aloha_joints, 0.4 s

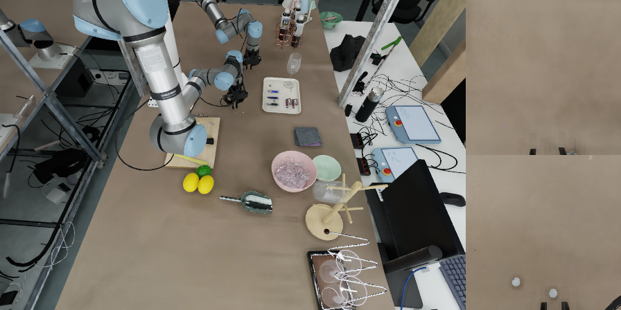R joints 25 -60 100 -89 105 -218, 367 -135 43, 0 0 -100, -94 -33 0, 18. L joints -33 -125 -93 -78 -110 25, 436 226 42, -8 24 -97, -99 -10 5, 25. Camera 417 -1132 1011, -3 57 -82, 100 6 0
[-0.582, -2.187, -1.617, -1.362, -1.911, 0.434, 0.28, 0.437, -1.042, 1.744, -1.546, 1.831, -3.796, 0.20]

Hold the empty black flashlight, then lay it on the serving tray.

[-0.581, -2.114, -1.710, -1.237, -1.975, 0.059, 0.28, 0.437, -1.042, 1.744, -1.546, 1.831, -3.796, 0.20]
